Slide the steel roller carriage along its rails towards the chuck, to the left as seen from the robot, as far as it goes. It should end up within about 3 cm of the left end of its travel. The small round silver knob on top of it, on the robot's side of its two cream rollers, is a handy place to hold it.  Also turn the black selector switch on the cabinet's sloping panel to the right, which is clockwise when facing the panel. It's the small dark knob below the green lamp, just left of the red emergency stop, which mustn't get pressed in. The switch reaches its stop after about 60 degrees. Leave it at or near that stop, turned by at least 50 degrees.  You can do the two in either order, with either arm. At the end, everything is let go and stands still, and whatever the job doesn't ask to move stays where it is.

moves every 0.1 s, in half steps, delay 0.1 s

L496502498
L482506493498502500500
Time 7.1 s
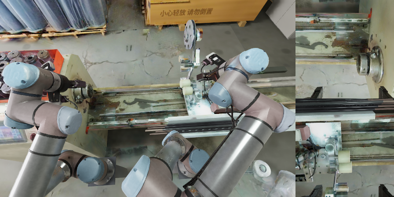C560 R577648369496589545400498496088 L407647356498588548400501493088

L461514484496502502500
L436524470494504502500
L413532457494506504500
L391540441494508504500
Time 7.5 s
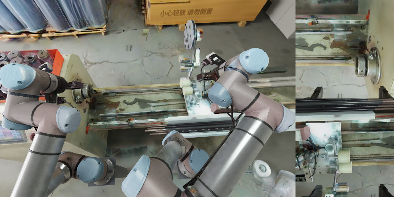C560 R577648369496589545400498496088 L403648354498588547400501494088

L376544426494510502500
L365548411496510502500
L360548397498512502500
L361546385502512502500
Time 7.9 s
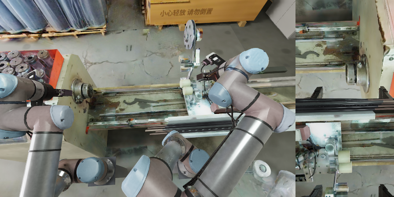C560 R577648369496589545400498496088 L386654344499590544400499498088

L365544375506512502500
L374540368510512503500
L384536365514510505500
L396530365516510507500
